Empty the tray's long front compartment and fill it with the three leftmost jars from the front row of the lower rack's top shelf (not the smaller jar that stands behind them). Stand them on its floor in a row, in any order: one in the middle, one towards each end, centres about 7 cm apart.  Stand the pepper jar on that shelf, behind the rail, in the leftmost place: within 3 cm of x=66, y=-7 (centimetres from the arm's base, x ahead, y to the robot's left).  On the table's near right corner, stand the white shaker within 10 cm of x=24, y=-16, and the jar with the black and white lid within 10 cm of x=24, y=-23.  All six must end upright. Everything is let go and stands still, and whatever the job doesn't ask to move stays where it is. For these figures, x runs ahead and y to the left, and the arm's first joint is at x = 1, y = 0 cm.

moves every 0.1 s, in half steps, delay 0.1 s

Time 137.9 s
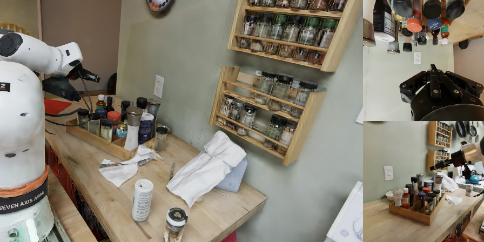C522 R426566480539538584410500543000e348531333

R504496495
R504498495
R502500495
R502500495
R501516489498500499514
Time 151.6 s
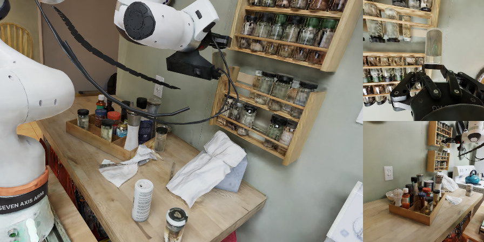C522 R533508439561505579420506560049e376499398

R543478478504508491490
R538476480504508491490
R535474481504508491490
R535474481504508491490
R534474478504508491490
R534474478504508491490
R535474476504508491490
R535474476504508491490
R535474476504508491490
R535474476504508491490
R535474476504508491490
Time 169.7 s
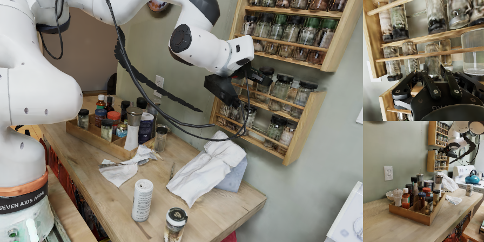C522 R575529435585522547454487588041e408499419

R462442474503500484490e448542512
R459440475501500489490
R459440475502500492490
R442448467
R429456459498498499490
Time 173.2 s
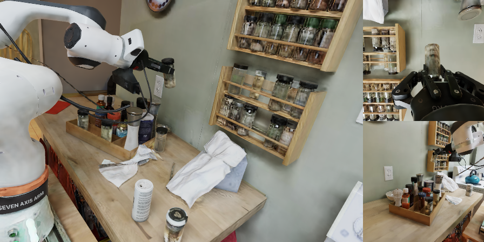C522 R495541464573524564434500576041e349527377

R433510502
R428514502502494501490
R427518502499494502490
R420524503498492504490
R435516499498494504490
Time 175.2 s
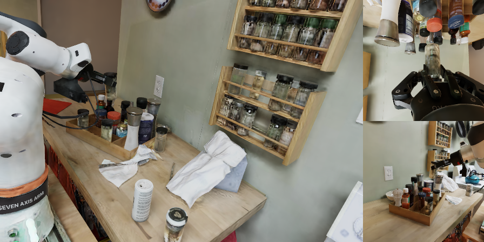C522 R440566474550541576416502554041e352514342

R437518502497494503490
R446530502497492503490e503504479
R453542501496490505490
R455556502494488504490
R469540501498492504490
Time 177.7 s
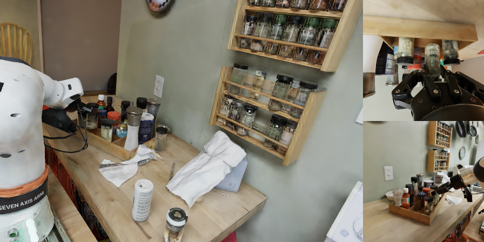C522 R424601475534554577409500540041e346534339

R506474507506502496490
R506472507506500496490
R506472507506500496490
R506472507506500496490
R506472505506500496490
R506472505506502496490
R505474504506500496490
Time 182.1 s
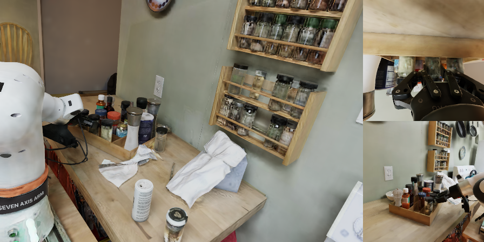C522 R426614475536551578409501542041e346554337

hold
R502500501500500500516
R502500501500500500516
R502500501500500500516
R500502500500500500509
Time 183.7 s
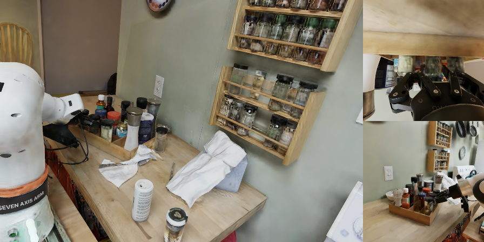C522 R426613475536550579409501542056e346555336

R479430451497500503505
R480428447494502504505
R485420447494502504518e522374451
R490414449492502503515e529362456
R495424454492502503520
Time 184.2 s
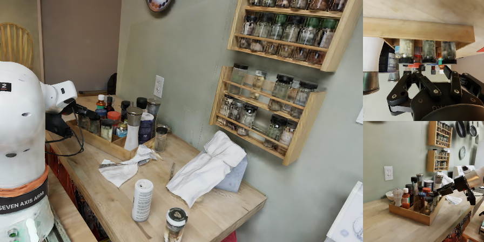C522 R422601472536548580409500541065e348546329

R500436456492502503511
R506466463491504505508
R509488471490504502500
R511502476490504502500
R511504481491502500500
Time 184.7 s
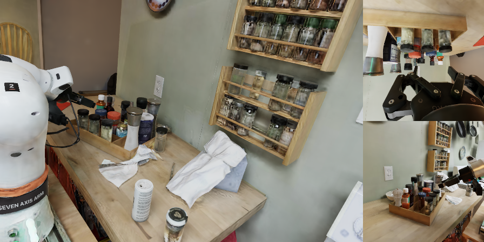C522 R420588468535548580409499541085e352532324

R512502483494502499500
R511500485495502498500
R511500485495502498500
R511500485495502498500
R511500485495502498500
R511500485495502498500
R511502485495502498500
R508502488
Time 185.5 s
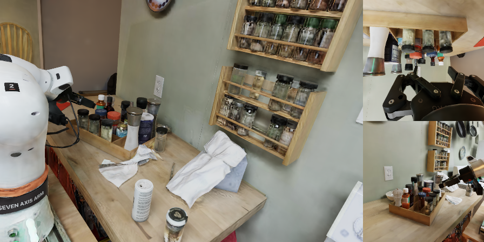C522 R421588467536549579409500541085e352530324

R504502491
R502500492
R501500494
R502500495
R502500495
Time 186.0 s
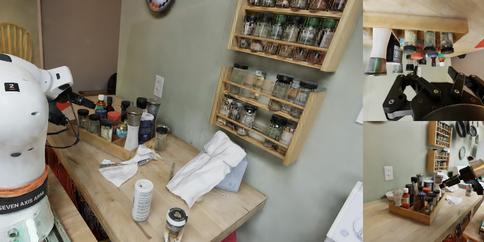C522 R421589466536550579409500542085e352528324

R502498495
R502498496
R502498496
R502498496
R500500496
R500500496
R500500496
R502498496
R502498496
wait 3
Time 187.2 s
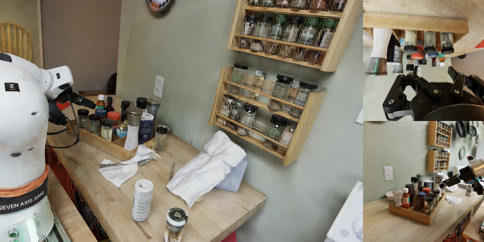C522 R422589466536550578409500542085e353527324

hold
hold
hold
hold
hold
hold
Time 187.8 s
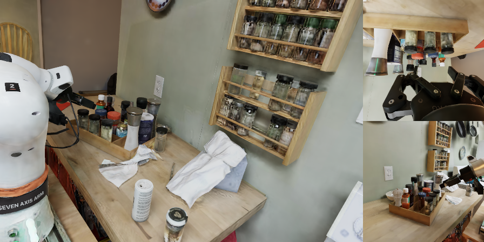C522 R422589465536551578409500542085e353527324

hold
hold
hold
hold
hold
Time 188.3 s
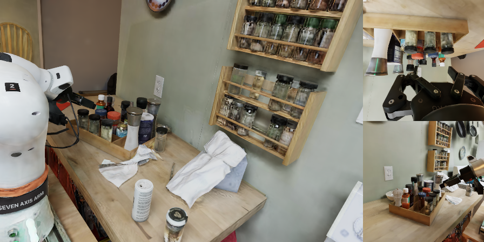C522 R422589465536551578409500542085e353527324

hold
hold
hold
hold
hold
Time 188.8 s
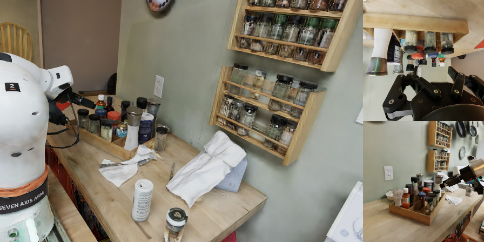C522 R422589465536551578409501542085e353527324

done
